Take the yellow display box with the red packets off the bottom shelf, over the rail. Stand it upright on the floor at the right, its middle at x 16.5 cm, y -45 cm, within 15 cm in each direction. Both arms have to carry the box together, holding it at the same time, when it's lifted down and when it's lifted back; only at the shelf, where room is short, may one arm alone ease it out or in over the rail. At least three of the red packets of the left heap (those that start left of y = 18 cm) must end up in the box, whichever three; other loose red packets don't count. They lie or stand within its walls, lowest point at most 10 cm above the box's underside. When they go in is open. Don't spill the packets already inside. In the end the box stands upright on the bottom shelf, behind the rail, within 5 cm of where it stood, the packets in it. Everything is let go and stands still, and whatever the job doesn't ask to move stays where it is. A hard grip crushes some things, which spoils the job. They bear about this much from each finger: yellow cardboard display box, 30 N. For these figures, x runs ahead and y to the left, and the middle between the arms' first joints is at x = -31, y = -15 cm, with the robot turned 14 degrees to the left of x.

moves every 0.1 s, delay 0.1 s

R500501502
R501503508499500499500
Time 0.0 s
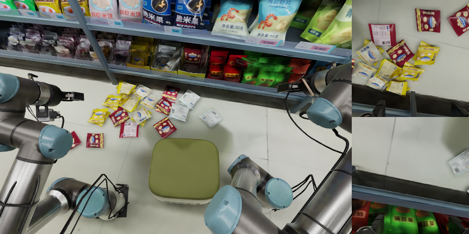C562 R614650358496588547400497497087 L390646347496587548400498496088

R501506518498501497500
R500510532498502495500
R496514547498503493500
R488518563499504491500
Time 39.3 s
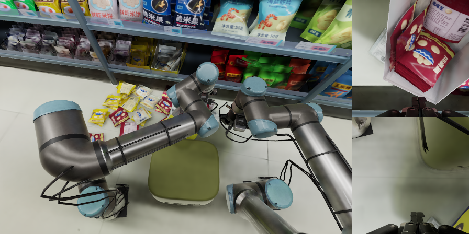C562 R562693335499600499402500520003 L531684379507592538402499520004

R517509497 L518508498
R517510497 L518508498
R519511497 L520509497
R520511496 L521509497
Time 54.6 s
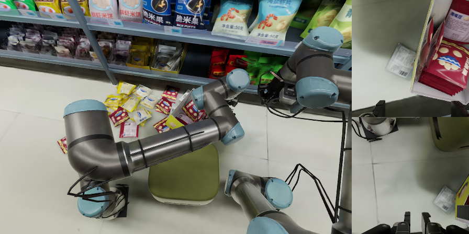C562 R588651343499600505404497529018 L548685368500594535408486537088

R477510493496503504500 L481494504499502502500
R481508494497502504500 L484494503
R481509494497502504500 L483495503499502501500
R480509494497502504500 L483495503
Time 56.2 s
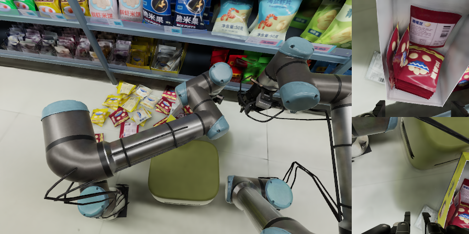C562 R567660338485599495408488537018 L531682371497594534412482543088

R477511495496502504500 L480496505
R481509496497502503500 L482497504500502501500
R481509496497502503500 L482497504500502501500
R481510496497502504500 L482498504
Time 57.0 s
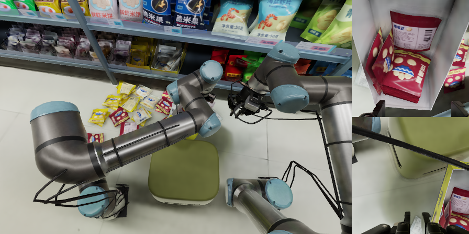C562 R557665336479597490410484540018 L523682373495594533414479546088

R477512496496503504500 L481498504500502502500
R481510497497502503500 L483498504
R481510497497502504500 L484500503500502501500
R481511498497502504500 L484502503500502501500
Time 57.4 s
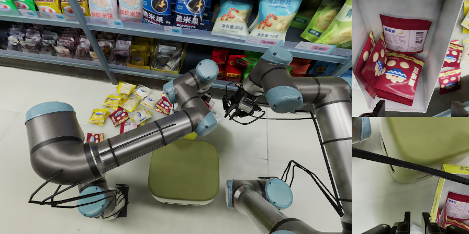C562 R552667335476596488411483543018 L518682374494594533415478548088

R480512499497502504500 L483503504500502501500
R480513499496502504500 L483504504500502501500
R479513499496502504500 L482505504499502501500
R479513499496502504500 L483505504499502502500
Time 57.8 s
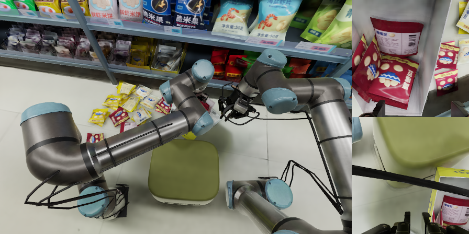C562 R548670335472595486412481544018 L515683375494594533416477549088

R479513499497502504500 L483505503
R482511499497502503500 L485504503500502501500
R483511500497502503500 L489502502
R485511500497502503500 L493500501
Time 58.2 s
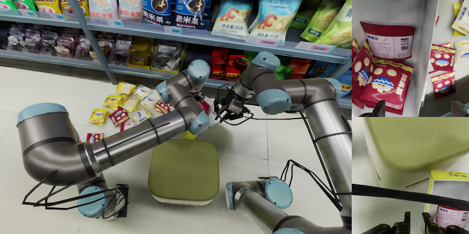C562 R543673335469594484414479546018 L511684376493594532417476551088

R486510501497502503500 L496499501
R487510501498501503500 L498498501
R489509502498501502500 L499498501
R490509502
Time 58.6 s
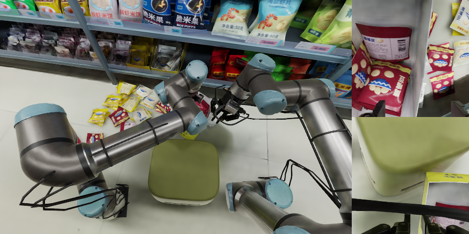C562 R540675335466592483415478548018 L509685376493594533418476551088

R491508501498501502500
R491507501
R492507501
R493506501498501502500
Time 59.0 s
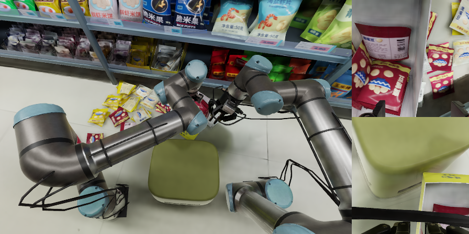C562 R537677336465592482416477549018 L509684376493594533418476551088

R494506501
R494505501
R495504501
R495504500
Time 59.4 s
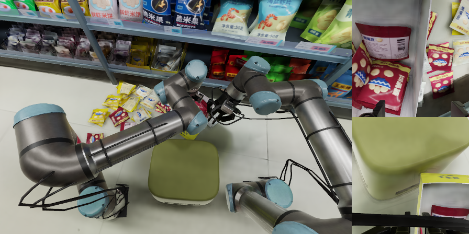C562 R536678336463591481416477550018 L509684376493594533418476551088

R495504500
R496504500499501501500
R496503500
R496503500
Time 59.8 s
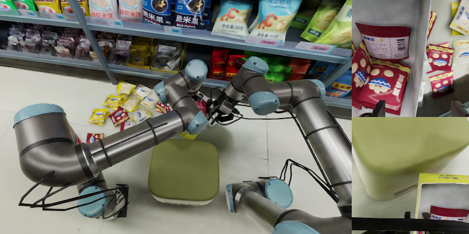C562 R535679336463591481417477550018 L509684376493594533418476551088

R496503500
R497503500
R497503500
R497503501499500501500
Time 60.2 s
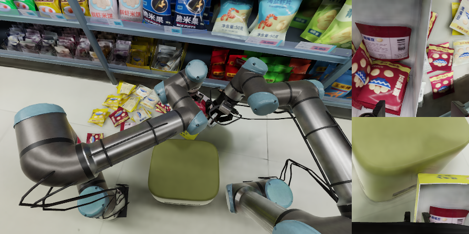C562 R534680336462591481417476551018 L509684376493594533418476551088

R496503501
R496503501
R497503500
R498502500
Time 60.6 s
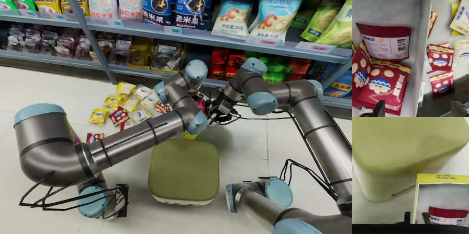C562 R533680337462590480417476551018 L509684376493594533418476551088

hold
hold
hold
R499505501 L500506503500500500460
R498509502500501500500 L500511506500501500460
